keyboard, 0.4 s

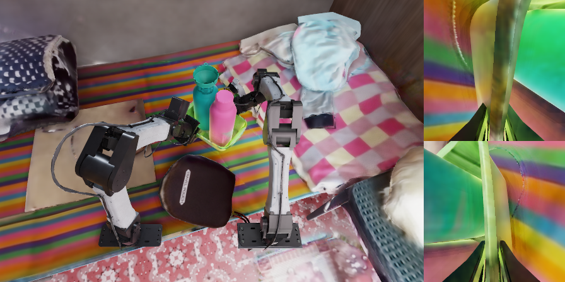R 78 783 601, -77 64 -1, 51 61 61, 15. L -43 786 496, 45 80 39, 50 -59 64, 16. Camera 847, 2 86 50, 100 -2 0

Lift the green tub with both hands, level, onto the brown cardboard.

R> d2 r34 w2 e1 j1 x15 L> r35 i1 x16
